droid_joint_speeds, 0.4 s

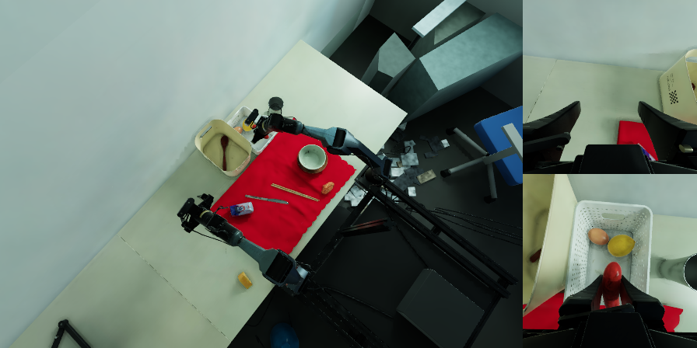R joints 23 143 -135 -8 66 21, 546 -100 106, 39 3 -92, 9 -100 0, 26. L joints 7 109 -84 0 31 0, 505 363 202, 66 9 -74, 13 -99 -1, 100. Camera 195 311 1376, 16 -20 -97, -77 -64 1

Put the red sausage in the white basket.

[0.00, 0.08, 0.07, -0.01, -0.10, 0.00, 1.00, 0.00, 0.00, 0.00, 0.00, 0.00, 0.00, 0.00]
